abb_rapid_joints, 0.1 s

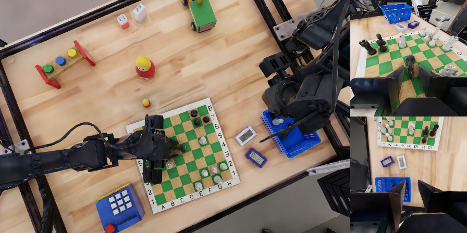R joints 32 72 60 -63 -1 31, -134 -250 151, -14 22 -97, 99 2 -13, 27. L joints -13 111 44 29 10 8, -131 28 24, -35 -71 -61, -90 44 0, 31. Camera -115 16 704, 10 -5 -99, -42 -91 0
T_ROB_R: MoveAbsJ [31.7,72.2,59.9,-63.1,-0.9,31.2], vmax, fine, tool0;
T_ROB_R: g_MoveTo 26.5;
T_ROB_L: MoveAbsJ [-12.7,111.5,44.0,28.7,10.1,7.9], vmax, fine, tool0;
T_ROB_L: g_MoveTo 31.1;

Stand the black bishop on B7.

T_ROB_R: g_MoveTo 26.7;
T_ROB_L: g_MoveTo 26.8;
